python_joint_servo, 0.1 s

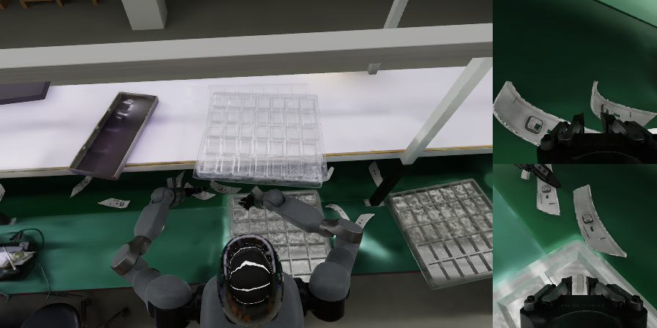R joints -18 61 -46 79 51 -35 -6, 570 21 34, 40 53 -75, 79 -61 -1, 19. L joints 29 -48 17 -58 -77 40 18, 661 212 49, 50 -57 -65, -22 -81 55, 24. Camera -137 3 1429, 56 -2 -83, -6 -100 -2
right.servo_j([-0.322, 1.058, -0.798, 1.376, 0.883, -0.615, -0.107])
right.gripper.move(0.019)
left.servo_j([0.512, -0.839, 0.297, -1.009, -1.343, 0.695, 0.312])
left.gripper.move(0.024)

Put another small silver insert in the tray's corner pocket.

right.servo_j([-0.321, 1.056, -0.797, 1.377, 0.883, -0.616, -0.105])
right.gripper.move(0.020)
